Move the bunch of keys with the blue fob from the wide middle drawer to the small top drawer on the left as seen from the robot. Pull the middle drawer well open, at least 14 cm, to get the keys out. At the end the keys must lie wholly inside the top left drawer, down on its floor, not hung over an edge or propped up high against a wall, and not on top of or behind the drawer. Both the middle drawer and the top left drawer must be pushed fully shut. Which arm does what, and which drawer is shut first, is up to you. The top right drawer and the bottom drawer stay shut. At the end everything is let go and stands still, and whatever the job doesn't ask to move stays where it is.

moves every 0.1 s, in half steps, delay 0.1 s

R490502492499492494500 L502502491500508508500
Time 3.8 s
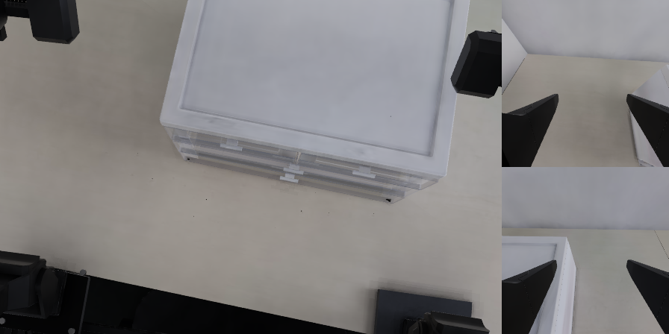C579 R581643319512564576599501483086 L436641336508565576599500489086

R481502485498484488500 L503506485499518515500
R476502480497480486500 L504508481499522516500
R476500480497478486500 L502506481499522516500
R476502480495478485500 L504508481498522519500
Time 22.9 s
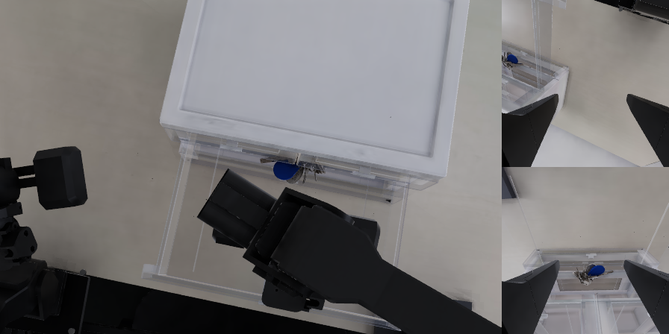C579 R516678272503597524402498520079 L442663281526593524404529492086

R501494514
R500494512
R502498508
R502498508502500500507
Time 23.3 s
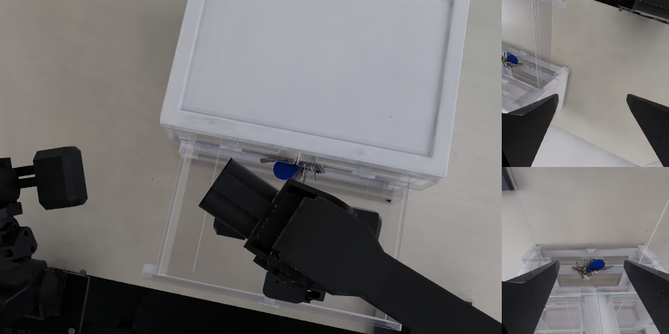C579 R517677274504597525402498520079 L442663281526593524404529492086

R502498508502500500507
R500496510
R502496510
R502498508
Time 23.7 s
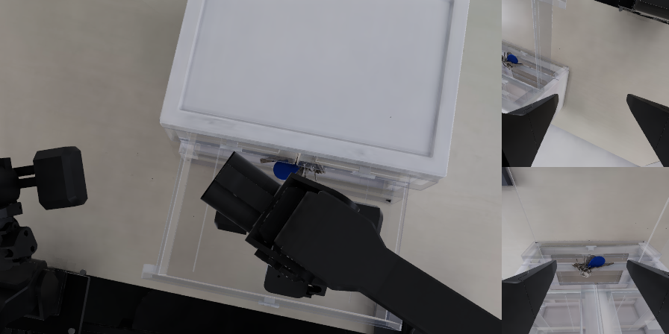C579 R517677276504596526402498520086 L442663281526593524404529492086

R502498508
R500498508
R500496510502498500500
R500496510
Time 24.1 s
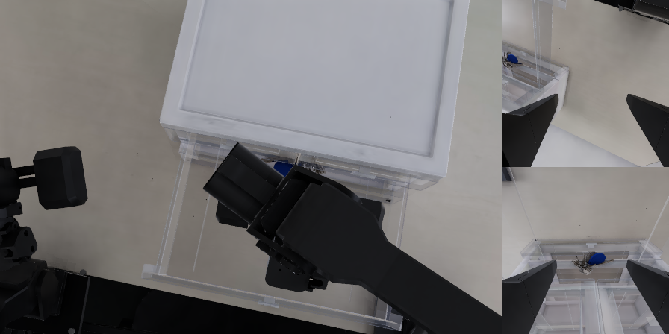C579 R518676278504596526402498520086 L442663281526593524404529492086

R502496508
R502498508
R501498506
hold
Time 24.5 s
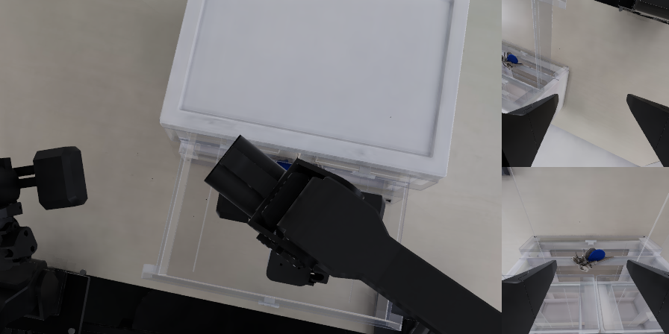C579 R518676280504596527402499519086 L442663281526593524404529492086

hold
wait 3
R499510506506500499495
R500522512510500498495
R501526514512500498500
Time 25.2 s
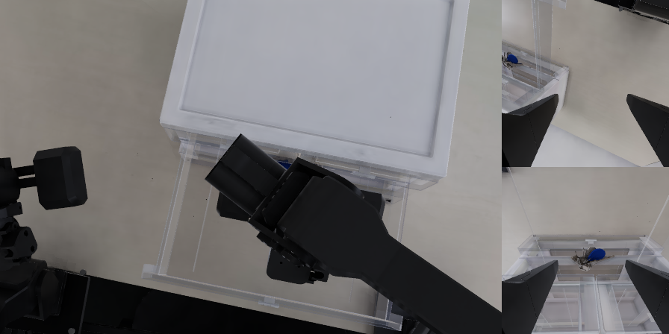C579 R518677280504596529402499519080 L442663281526593524404529492086

R499526515512500498500
R499526515510502498500
R498524513510500498500
R500516508506500499500
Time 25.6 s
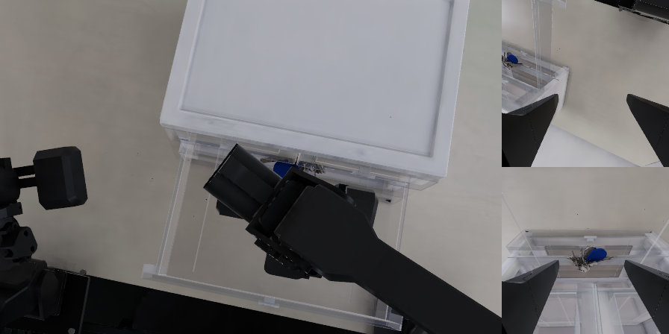C579 R518682283505593536402499519080 L442663281526593524404529492086

R502514508
R502518508
R502520508
R500516508
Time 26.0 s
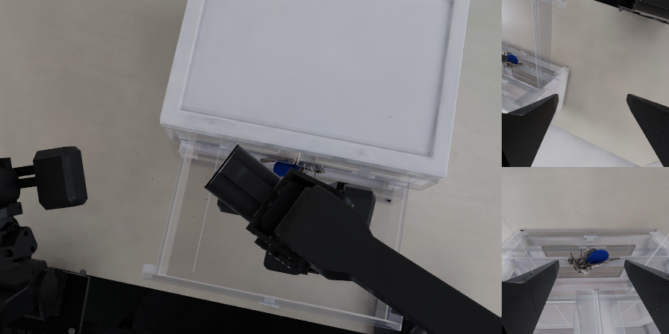C579 R518686285506592538402498519080 L442663281526593524404529492086

R502516508502500500500
R499514506
R501514506
R501510504
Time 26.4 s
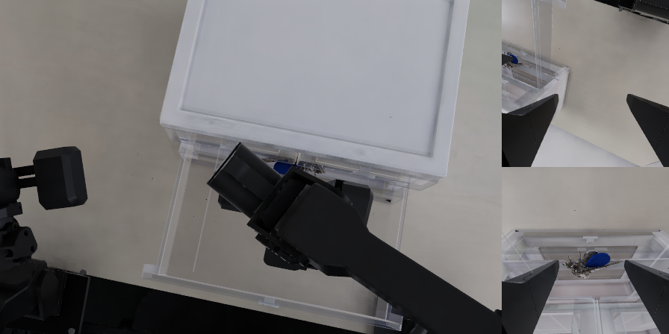C579 R518688286505592539402498519080 L442663281526593524404529492086

R503510504
R501508504
R501510504
R501510504
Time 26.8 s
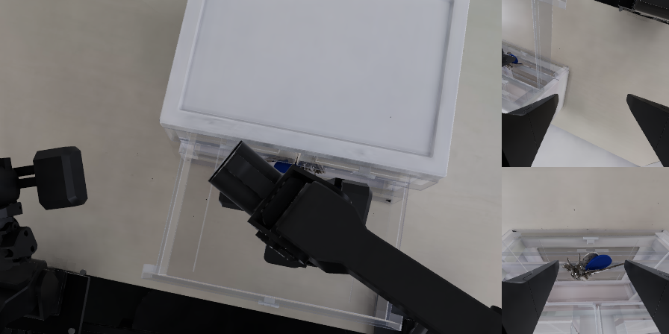C579 R518690287505592539402498519080 L442663281526593524404529492086

R503510504
R501508504
R501508504
R500510502
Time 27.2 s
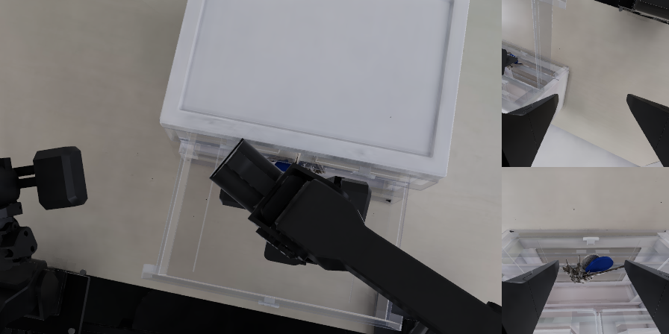C579 R518692288505592539402498519080 L442663281526593524404529492086

R500510502
R499508504
R501508504
R500504502
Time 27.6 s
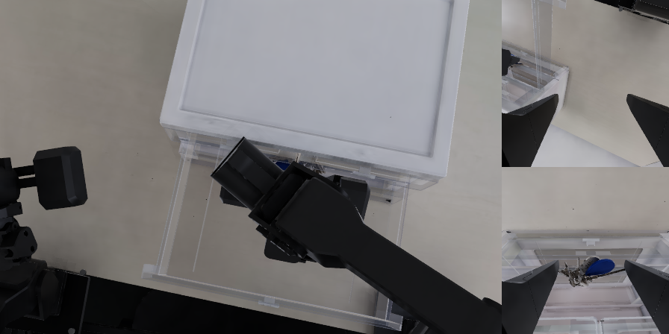C579 R518693289505592539402498519080 L442663281526593524404529492086

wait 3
R502502500
R502504500
R500502500502500500495
R502504500502500498495
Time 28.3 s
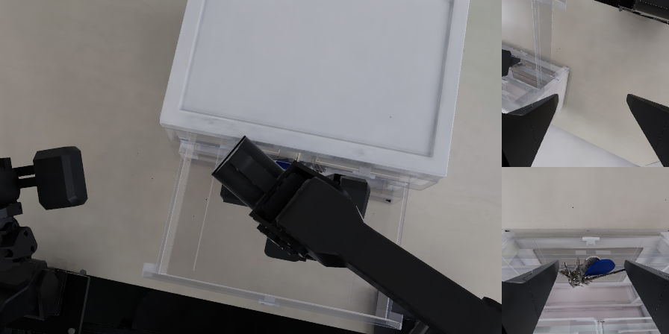C579 R518693289505592540402498519079 L442663281526593524404529492086

R502502500500500498492
R498502498498500500492
R498502498500500500495
R496502499500500502492
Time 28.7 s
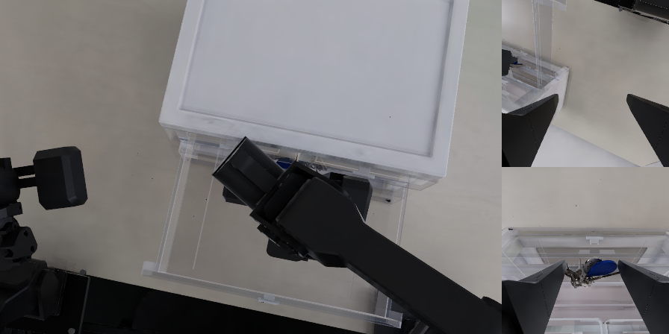C579 R519694289507591540402499519065 L442663281526593524404529492086

R498502498498500502492
R500500500498500500492
R498502498498500500492
R498502498500500500495
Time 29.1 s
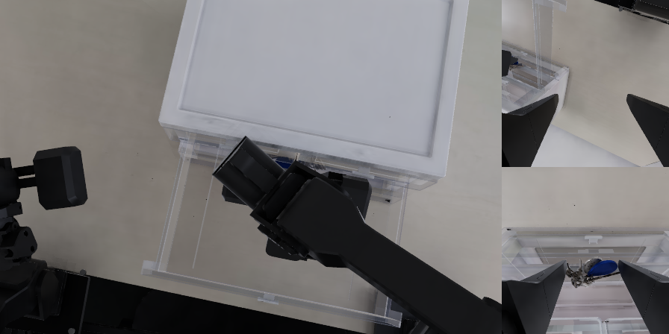C579 R519693289506591541402498519061 L442663281526593524404529492086

R500502498500500500495
R500502498498500500506
R500504498
hold
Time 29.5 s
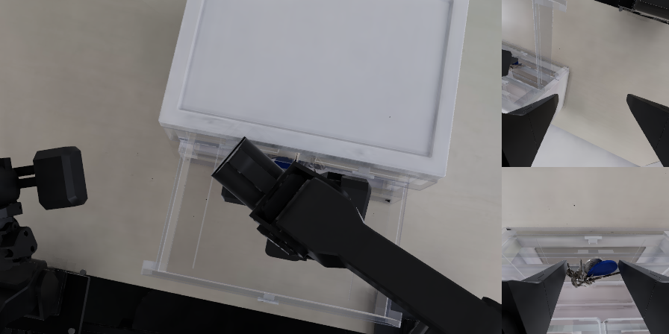C579 R518694289506591541402498519061 L442663281526593524404529492086

hold
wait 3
R495498487498494500500
R495498474496490501500
R494498469494488501500
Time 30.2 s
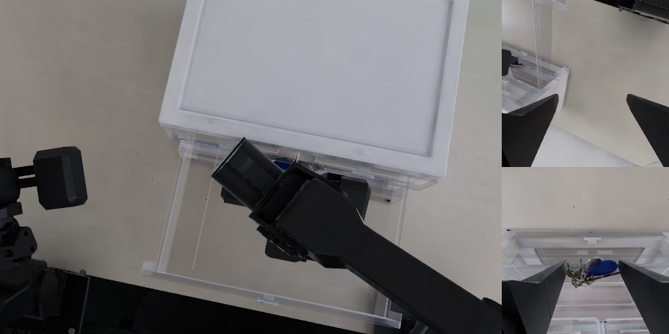C579 R518693288505592540402498517061 L442663281526593524404528492086

R494498471494486499500
R494500469494484499493
R494498471494484499492
R494498471494484501500
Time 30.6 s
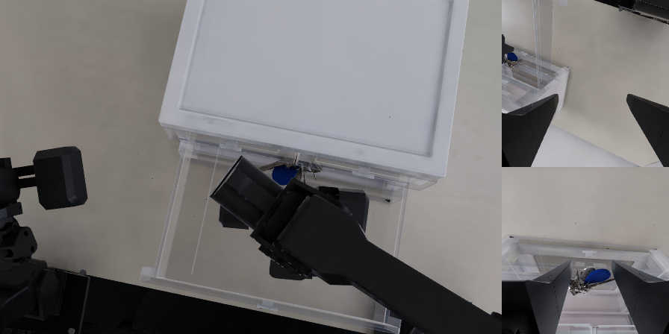C579 R517693282501594535400499507045 L442663281526593524404528492086

R500500500500500500500
R500500500500500500494
hold
R499498494
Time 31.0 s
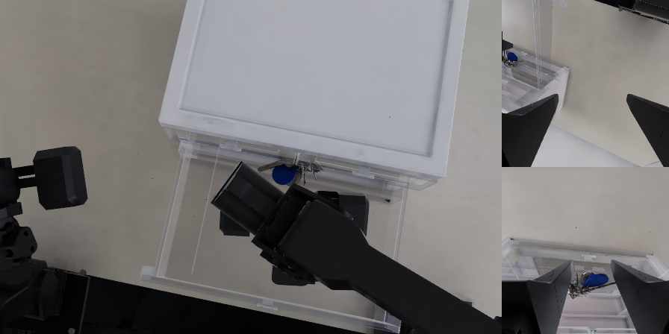C579 R516694280500594534400499504044 L442663281526593524404528492086

hold
hold
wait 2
R494492511508508509495
R490486522516516517495
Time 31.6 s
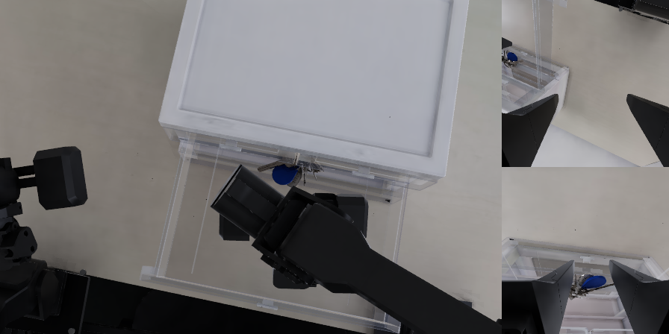C579 R516693279499594534400498503042 L442663281526593524404528492086

R492486520515516515492
R492488520515516515492
R492488522518516517492
R494488522517514515492
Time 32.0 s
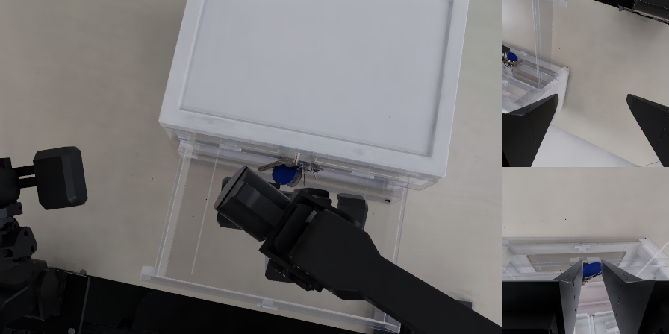C579 R514691284494589544402486513024 L442663281526593524404528492086

R496494519514510510492
R498498519512506508492
R498498519509504506500
R498498519509504506494
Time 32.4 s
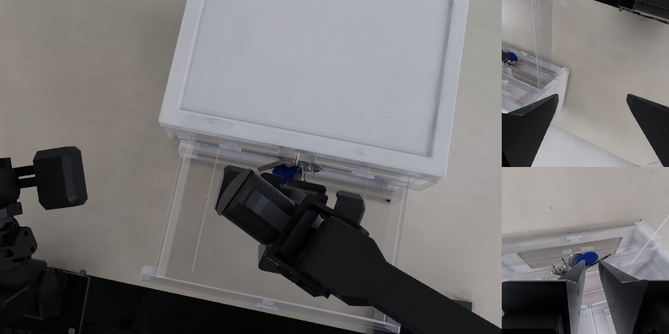C579 R513690287490584553404477518011 L442663281526593524404528492086

R499498515509504504500
R499500515507502503495
R498500513507502503500
R500502512507502503500
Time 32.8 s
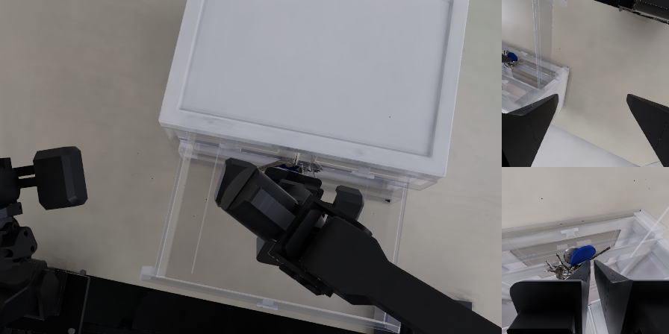C579 R513690291489581558405474519002 L442663281526593524404528492086

R498502511507502503506
R500504510504500501506
R500500510504500501506
R500502510504502501506
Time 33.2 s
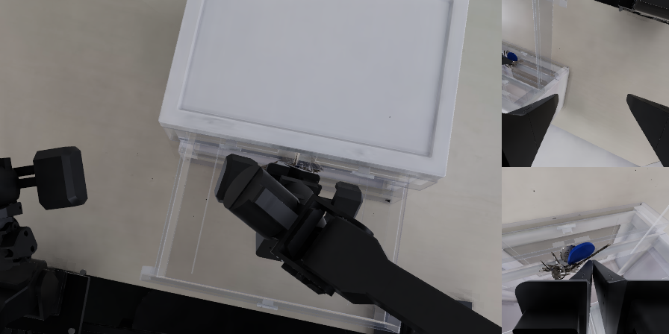C579 R513690293488578561406472518000 L442663281526593524404528492086

R500502508502502502506
R499506506500500500506
R502506508500500500506
R501506506500500500506
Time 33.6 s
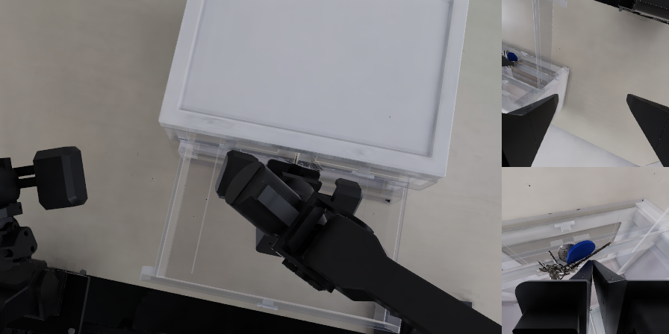C579 R513691294488577563406471518000 L442663281526593524404528492086

R500508502500500498506
R500510500500500498506
R500512500500500500506
R502512498498498498506
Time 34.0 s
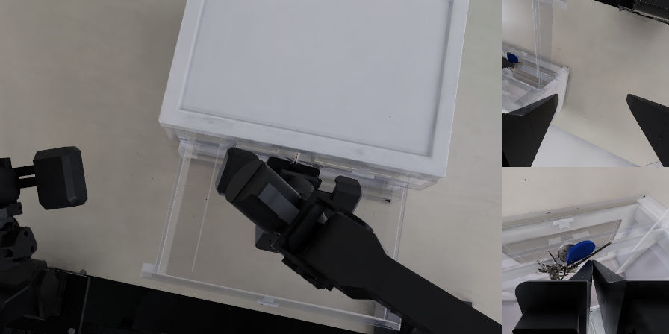C579 R513691295488576564406470518000 L442663281526593524404528492086

R502510498498498498506
R502510498498500498506
R504510497498500498506
R502508498498500498506
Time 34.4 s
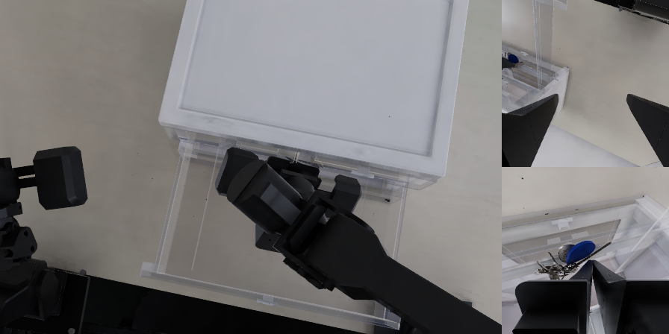C579 R513691296488575565406470518000 L442663281526593524404528492086

R504510497498500498506
R502506498498500498506
R502508498498500498506
R502508498498500498506
R504508497497500496506
R502508498498500498506
R502508498498500498506
R502508498498500498506
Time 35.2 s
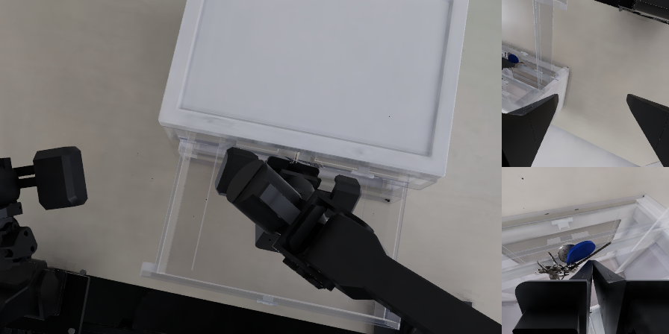C579 R513691296488575565406470518000 L442663281526593524404528492086

R502506498498500498506
R502502498498498498506
R501504494495498497506
R500504490493498495506
R500504490493500495506
R500506490493500495506
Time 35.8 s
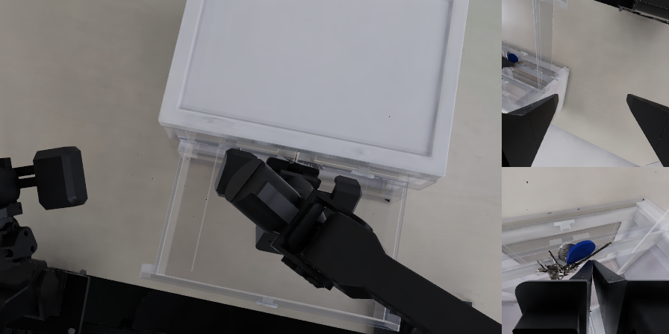C579 R513691295489577562406472518000 L442663281526593524404528492086

R500506490493498495506
R500504490493498495506
R498504488493498495506
R498506488493498495506
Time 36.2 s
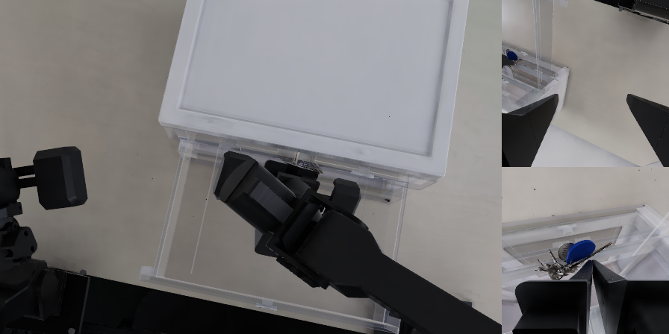C579 R513691293490580559405475518001 L442663281526593524404528492086

R498504488493498497506
R500504488493498497506
R500504490495498497506
R499504496495500497506
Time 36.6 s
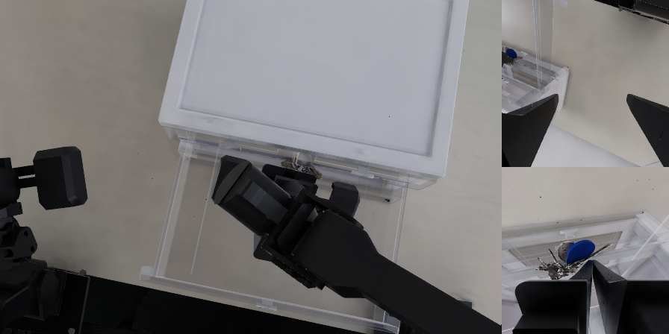C579 R512691291491582557404477518001 L442663281526593524404528492086

R500504498498500498506
R502504498498500498506
R502504498498500498506
R500504498500500500506
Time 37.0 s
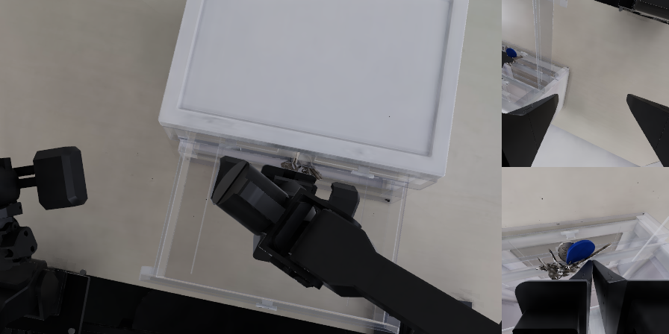C579 R512691291492583556404478518001 L442663281526593524404528492086

R500504498500500500506
R502502498498500500506
R500504498498500498506
R500504498498500498506
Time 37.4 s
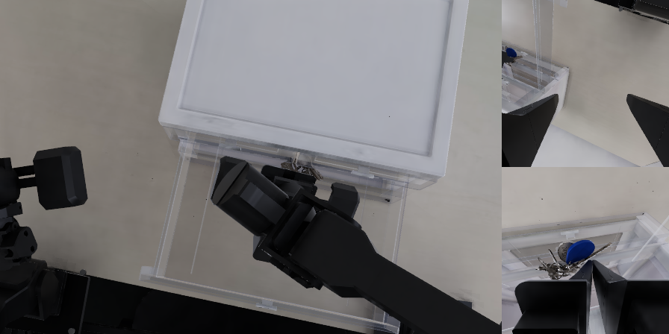C579 R512691291492583556404478518001 L442663281526593524404528492086

R500504498500500500506
R500504498500500500506
R502506498498498498506
R502504498498498498506
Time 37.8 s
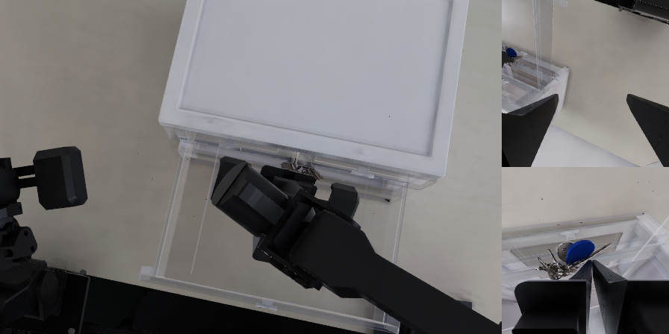C579 R512691291492582556404478519001 L442663281526593524404528492086

R500504498498500500506
R500504498498500500506
R502504498498500498506
R499504486493498495505
R497504474486498490505
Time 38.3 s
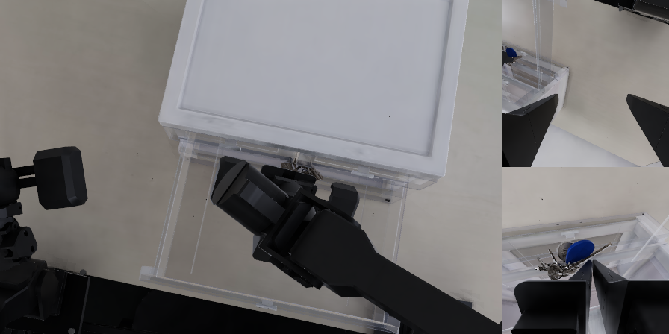C579 R512691290492583555404478518001 L442663281526593524404528492086

R494504469484498489505
R494502469482498489505
R494502469482498491505
R490498471484498491505
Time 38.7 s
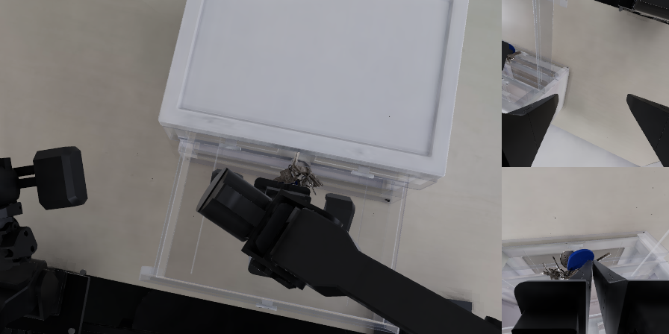C579 R511692284497589545402488519001 L442663281526593524404528492086

R492502471484498489505
R492500469484498491505
R494500471484498491505
R497488484489498496505
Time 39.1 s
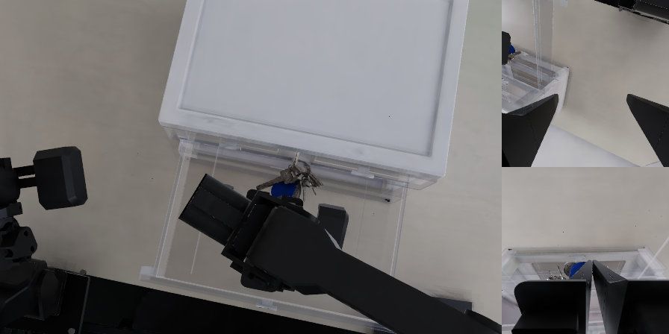C579 R510692278503594534402497518001 L442663281526593524404528492086

R499476496492500500505
R502470500492500502505
R503470493490500502515
R504472491490500502515
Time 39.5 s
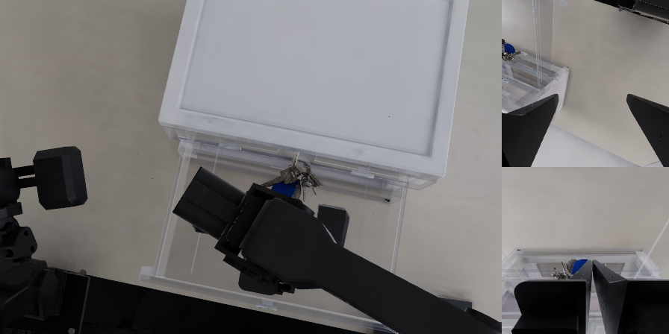C579 R510687277504596528402499518005 L442663281526593524404528492086

R504474491492500502506
R508476488492500502529
R509478482492500502534
R510480480490500502520
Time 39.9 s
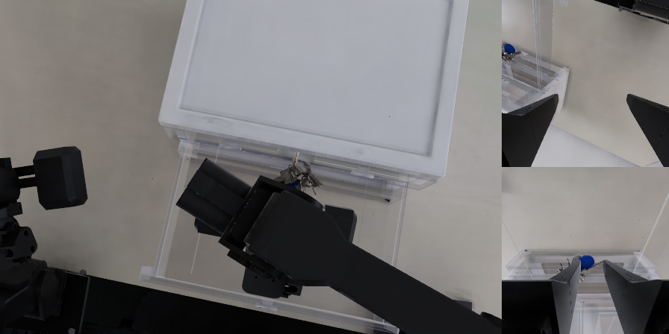C579 R511682274503597522402499519038 L442663281526593524404528492086

R510480480490500502538
R511478482492498502537
R509478482493498503525
R509482482492500502500
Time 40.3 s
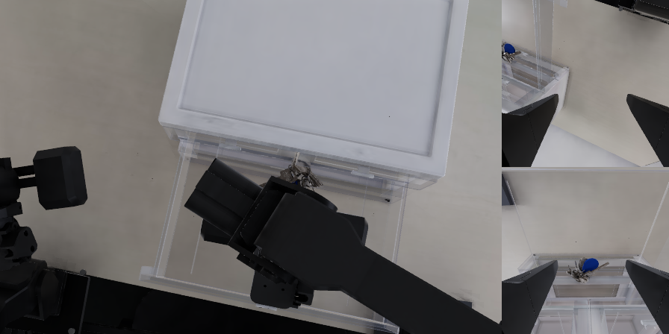C579 R513678270502599516402499519086 L442663282526593525404529492086

R504490491
R502496498
hold
hold
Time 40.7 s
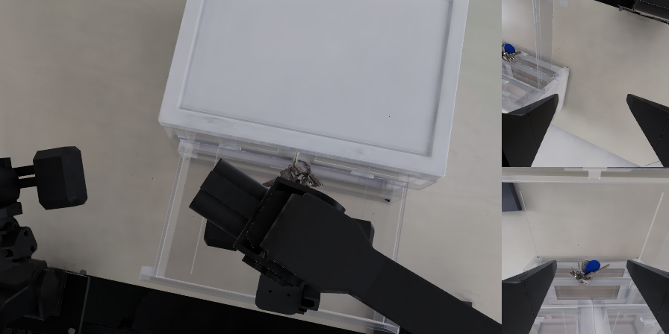C579 R514676269501599513402499518086 L442663282526593525404529492086

hold
R502504512509500502495
R506510521517502503495
R509514527518502501495
R509512527516502501492
R509512527517502503492
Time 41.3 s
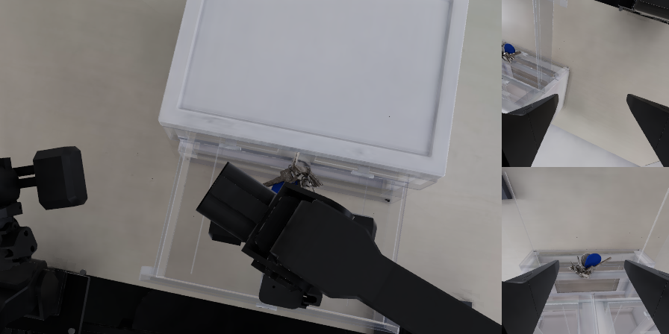C579 R515678273500597523402496519074 L442663282526593525404529492086

R509512527519502502500
R509512527519502502492
R509512527518502501492
R507512527516502501500
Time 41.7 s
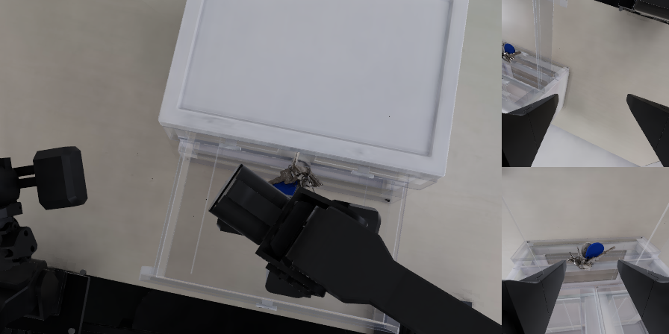C579 R517681278499594535402492520062 L442663281526593524404528492086

R509512527516502501492
R509514527519502502492
R509514527519502502496
R507516523512502500495
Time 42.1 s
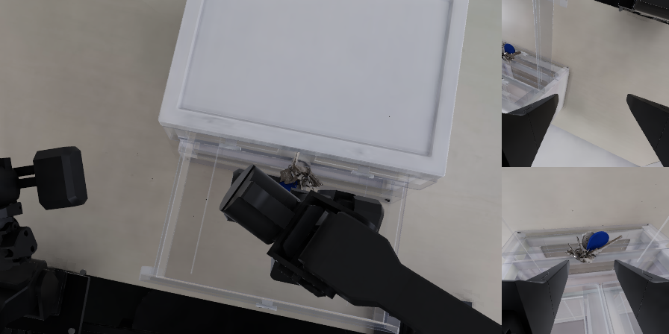C579 R519683283498589546403488520054 L442663281526593524404528492086

R506518521506502499500
R504520522504500499500
R504524520502500498500
R503524518
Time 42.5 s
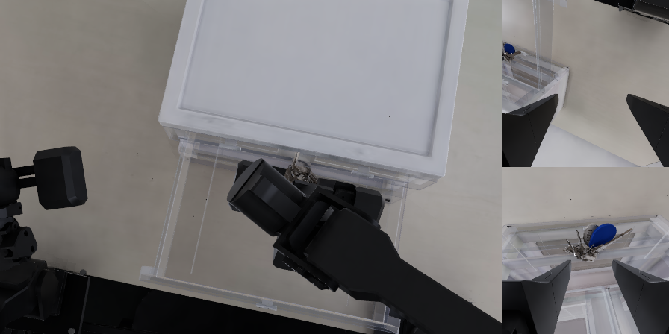C579 R520687288499586551403487520050 L442663281526593524404528492086

R503526516499500496500
R503524516499500496500
R503522514
R502514508
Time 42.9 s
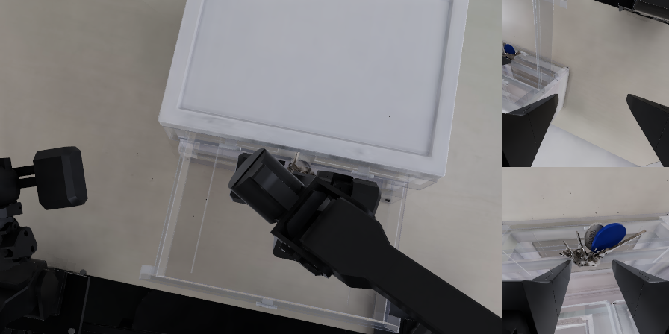C579 R520691292501585552403489520050 L442663281526593524404528492086

R500510500
R499512484488498492500
R497514472481498487500
R494512467479498488500
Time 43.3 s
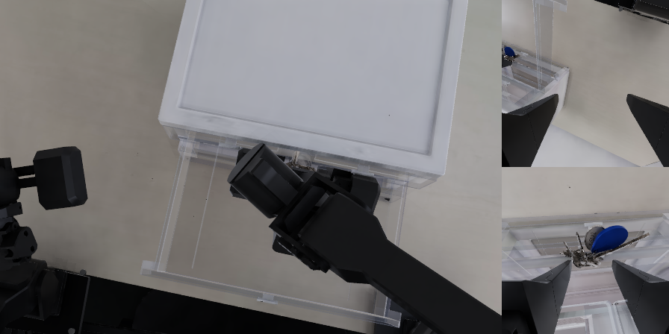C579 R520691292503586551402492520050 L442663281526593524404528492086

R493510465480498494500
R495510462481498498500
R500500500500500500500
R500500500500500500500
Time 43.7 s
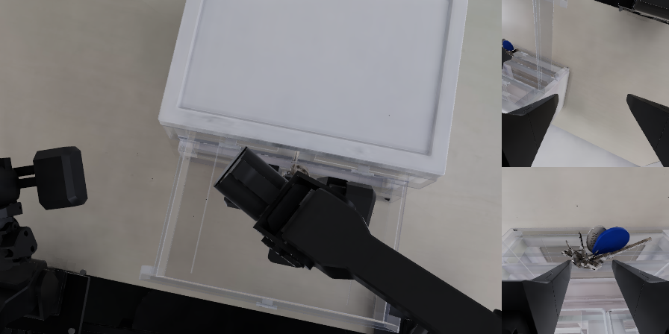C579 R520692287507590543402498520050 L442663281526593524404528492086

R497504507
R497502505
hold
hold
